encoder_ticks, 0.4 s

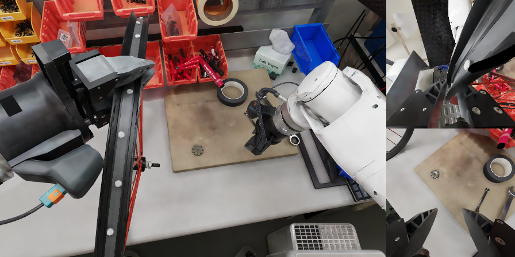R joints 40 -69 -63 -57 89 36 60, 581 -175 140, 19 28 -94, 82 -57 0, 50. L joints -66 -29 26 -99 -33 -14 -34, 476 54 552, 63 -76 -16, 2 22 -98, 12. Camera 270 6 771, 49 -2 -87, -4 -100 0
2499,1259,1331,1395,3065,2460,2728,50,1293,1716,2344,916,1670,1885,1665,12

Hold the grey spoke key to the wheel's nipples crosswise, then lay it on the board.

2519,1286,1305,1412,3035,2436,2776,50,1297,1635,2335,911,1668,1880,1662,0
